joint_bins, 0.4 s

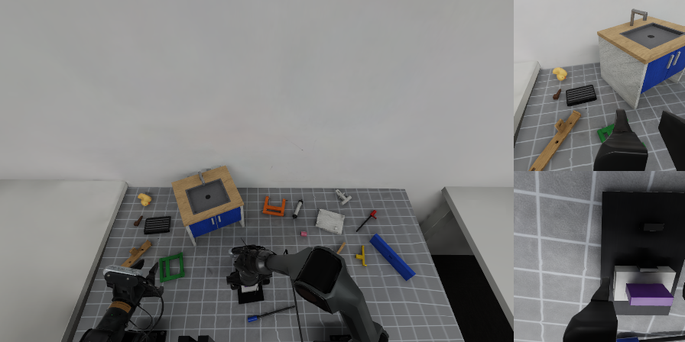R joints 58 119 -66 -3 40 51, 197 -3 29, 0 0 -100, 15 -99 0, 71. L joints -6 16 -3 1 17 4, 187 279 208, 89 -11 -43, -17 -98 -11, 34. Camera -78 -27 965, 63 1 -78, 1 -100 0

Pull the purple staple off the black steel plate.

115 108 132 169 142 125 183 101 205 112 144 82 142 50
